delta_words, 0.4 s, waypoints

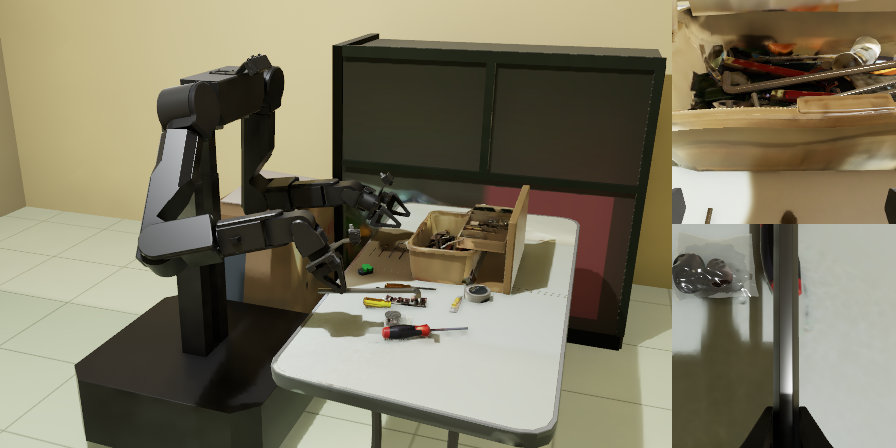R 12 700 1499, 53 84 -13, -9 -10 -99, 13. L 194 720 2017, 87 38 -32, -35 0 -94, 99. Camera 818, 0 34 94, 100 0 0

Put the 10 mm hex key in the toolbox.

R right 77 up 27 away 123 tipnear 7 ccw 28 tipright 2 close 13 L left 1 down 2 away 1 close 1
